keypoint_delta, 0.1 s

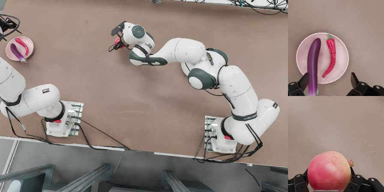R -161 1061 673, -41 85 35, 71 5 70, 77. L -868 988 683, -1 100 2, 69 -1 72, 89. Camera 1136, 1 96 26, 100 -1 0

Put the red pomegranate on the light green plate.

R548438484542513517487510458
